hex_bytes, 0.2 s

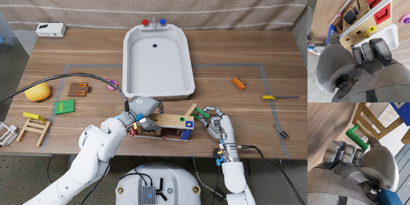R 186 745 335, -77 22 59, -62 -6 -78, 10, tips -44 -152 230, -43 -168 230, -20 -142 134, 1 -143 131, 21 -149 123. L 10 686 276, 23 97 -3, 10 1 100, 45, tips -69 139 220, -70 197 221, -32 149 122, -11 150 120, 9 156 112. Camera 845, -1 89 46, 100 1 0

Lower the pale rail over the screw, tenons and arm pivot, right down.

800800800800800800FFF80080080080080080080080080080080080080080080080A803824800800800FFF800800800800800800800800800800800800800800800
